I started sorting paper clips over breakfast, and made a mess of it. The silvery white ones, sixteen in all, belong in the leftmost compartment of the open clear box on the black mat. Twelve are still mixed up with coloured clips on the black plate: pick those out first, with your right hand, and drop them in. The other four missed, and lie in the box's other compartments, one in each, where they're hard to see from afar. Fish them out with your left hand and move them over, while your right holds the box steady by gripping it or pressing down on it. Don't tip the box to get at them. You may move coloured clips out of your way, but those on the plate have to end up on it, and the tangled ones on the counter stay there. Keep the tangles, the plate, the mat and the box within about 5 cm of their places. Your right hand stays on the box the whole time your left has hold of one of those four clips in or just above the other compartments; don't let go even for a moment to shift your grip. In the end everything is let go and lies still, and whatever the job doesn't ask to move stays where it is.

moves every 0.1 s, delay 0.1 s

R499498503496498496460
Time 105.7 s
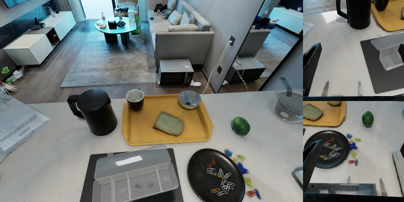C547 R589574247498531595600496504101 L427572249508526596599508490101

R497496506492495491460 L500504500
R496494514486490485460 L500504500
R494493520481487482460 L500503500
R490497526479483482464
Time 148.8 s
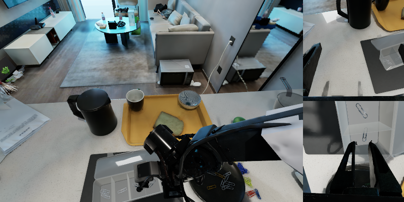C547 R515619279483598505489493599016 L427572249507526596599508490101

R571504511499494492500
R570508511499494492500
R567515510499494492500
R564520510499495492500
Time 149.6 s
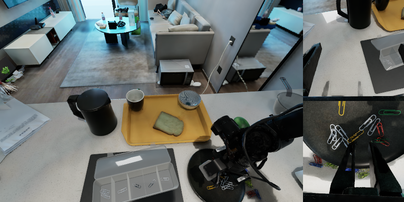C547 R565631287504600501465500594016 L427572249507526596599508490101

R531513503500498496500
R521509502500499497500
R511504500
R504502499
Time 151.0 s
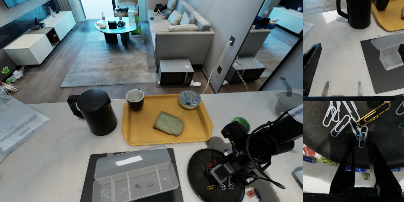C547 R573640289508600502462501592016 L427572249507526596599508490101

R500503498499499500484
R500502498500500500495
R500502499500500500494
R500502498499500500494
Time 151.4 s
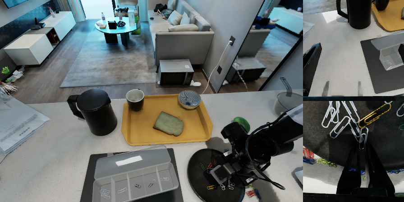C547 R573640288508600502461501592007 L427572249507526596599508490101

R500499498
R500496499
R505495501
R509494504
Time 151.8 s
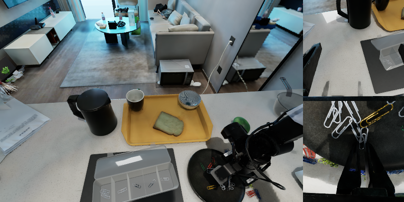C547 R574640287508600501460503592007 L427572249507526596599508490101

R512491507
R513489507
R509480506
R505472505
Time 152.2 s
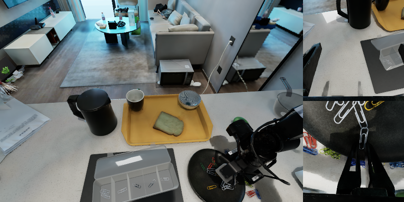C547 R578637288509600499461505592007 L427572249507526596599508490101

R501478505
R500490505
R500497502
R500498501
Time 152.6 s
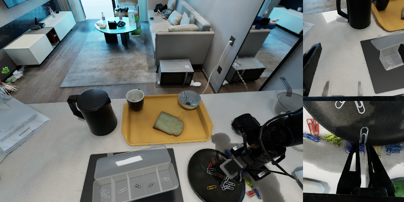C547 R579632290508600501461502592007 L427572249507526596599508490101

R500498501
R500498501
R500498501
hold
R488495499501502502494
R476492497501504504494
R456485494501506506494
R444481493501507508494
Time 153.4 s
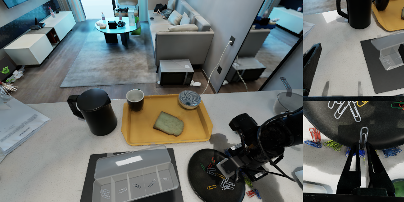C547 R571629288504600500468501595007 L427572249507526596599508490101

R437479493501506509494
R437479492501507509494
R436480491502507509494
R437481491502507509494
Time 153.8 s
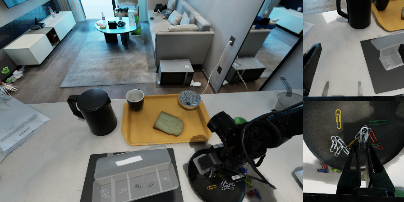C547 R547622285493600502481497598007 L427572249507526596599508490101

R434485489501507509494
R432489487501507509494
R430496484501507509494
R430500483501507509494
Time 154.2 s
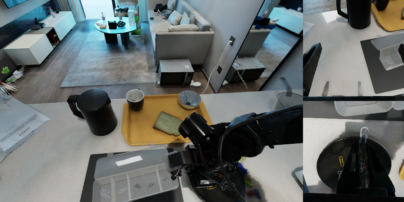C547 R521617281480598505495494600007 L427572249507526596599508490101

R430501484501507508494
R430501484501507508494
R429501483501507509494
R429501483501507509494
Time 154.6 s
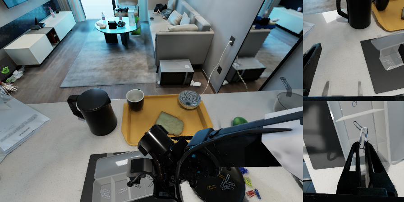C547 R494617276470595509509493599007 L427572249507526596599508490101

R429501483501507508494
R429501483501508508494
R440513484501506507494
R451525486501504505494
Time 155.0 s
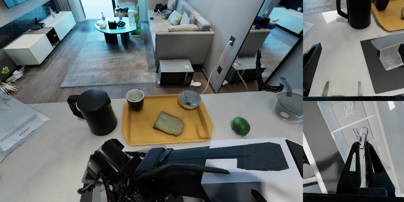C547 R467617271460590515521493598007 L427572249507526596599508490101

R473532492
R489533496
R498524499
R499515501
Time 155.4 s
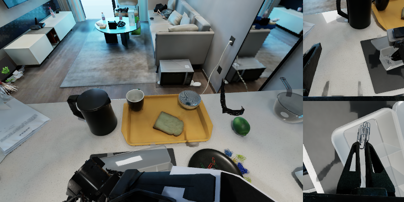C547 R461629269460590516523493597007 L427572249507526596599508490101

R500507501500500500514
R500502500500500500510
R500502499500500500506
hold
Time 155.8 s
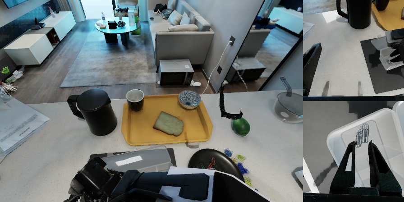C547 R461630269459590516523493597016 L427572249507526596599508490101

hold
hold
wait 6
R501489500500497499500
R502479500500494497500
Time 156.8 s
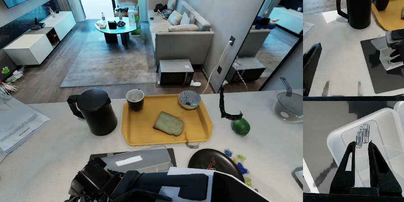C547 R461630269461591515522493597016 L427572249507526596599508490101

R516467503501489495500
R528457507502486495500
R549468511501485495500
R563486515501486494500
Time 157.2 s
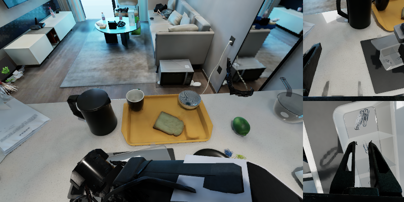C547 R471618269464593509500490600016 L427572249507526596599508490101

R574498516500487491500
R573500513500486491500
R572498513500487492500
R571496514501487493500
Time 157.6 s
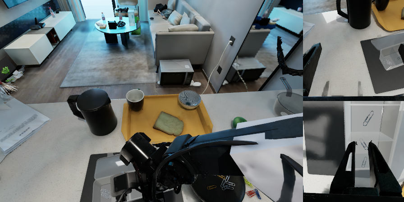C547 R500619274476597502476492597016 L427572249507526596599508490101

R571496514501487493500
R570497513501487493500
R569502512501487493500
R569506512501487493500
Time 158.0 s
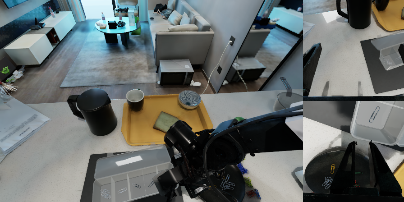C547 R527619279485599500454493589016 L427572249507526596599508490101

R566514510500488492500
R562519510501488492500
R560524509501487492500
R560526508501487492500
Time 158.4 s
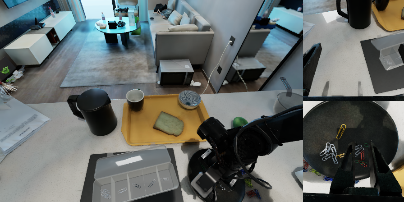C547 R551626283495600499435497576016 L427572249507526596599508490101

R552523507500490493500
R544521504499492493500
R530514504500494496500
R520509502500497497500
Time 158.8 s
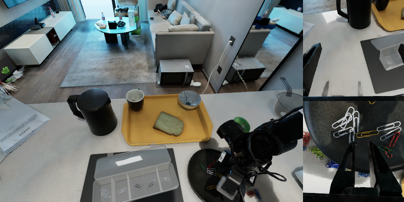C547 R568634285503600499425503566016 L427572249507526596599508490101

R510504501
R504502500
hold
hold
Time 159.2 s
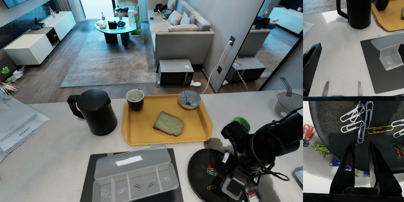C547 R570635285505600500424504565016 L427572249507526596599508490101

hold
R502504500
R502509499500501500500
R502512498
R501512498
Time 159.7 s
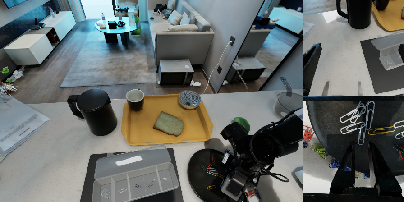C547 R571638285505600500424504565016 L427572249507526596599508490101

R500509499
R500507500
R500504500500501500484
R500503499500501500484
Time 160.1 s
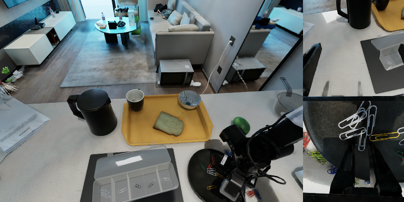C547 R570640285504600500424503565007 L427572249507526596599508490101

R501502498500500500494
R501502498499500500494
R501502498499500500494
R501499499
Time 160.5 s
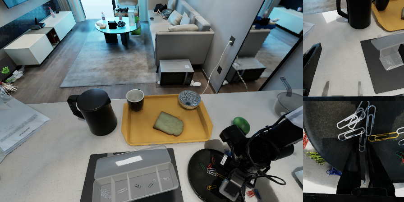C547 R570640285504600501424503566007 L427572249507526596599508490101

R501496499
R503491502
R504486506
R503478507
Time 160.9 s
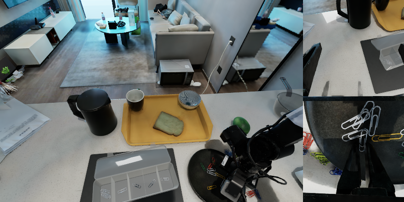C547 R572639284505600498425505566007 L427572249507526596599508490101

R500471507
R499479505
R498489504
R499496502
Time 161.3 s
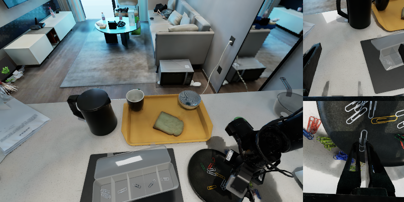C547 R572632286505600500425504566007 L427572249507526596599508490101

R499497502
R499497502
R499497502
R499498501
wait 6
R488496499500504501494
R477492498500507503494
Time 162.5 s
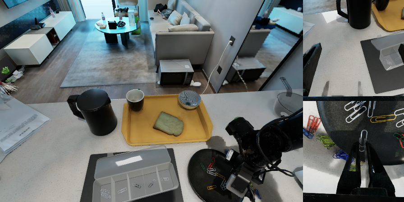C547 R571631286505600499427504568007 L427572249507526596599508490101

R459485497500510506494
R448480495500514508494
R441478495500514509494
R441478494500514508494
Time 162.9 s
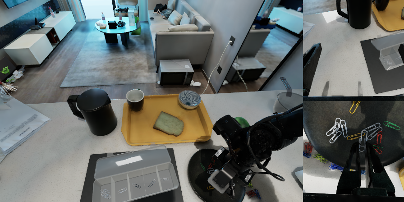C547 R553625284495600499442498581007 L427572249507526596599508490101

R441481494500514508494
R439484493500513509494
R437490492500513508494
R434495490499514508494
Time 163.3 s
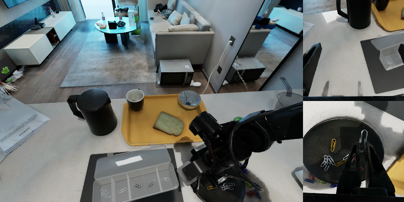C547 R530617283483598502463492593007 L427572249507526596599508490101

R433500488499514508494
R433502489499514508494
R433502489499514508494
R433503489500514508494
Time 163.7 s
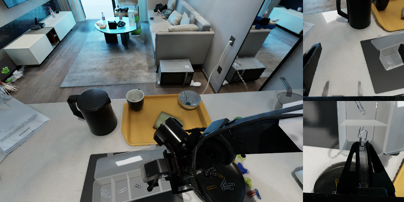C547 R504616279472596505487491599007 L427572249507526596599508490101

R432503488500514508494
R432503488500514508494
R433503488500514507494
R433503488499514507494
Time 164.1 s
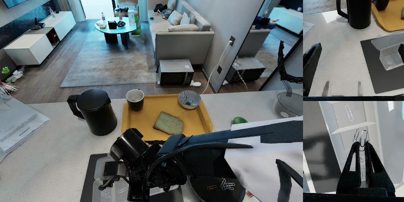C547 R478616276464592513511491599007 L427572249507526596599508490101

R444516489499510506494
R456529491500507504494
R477536495500504501494
R491535497
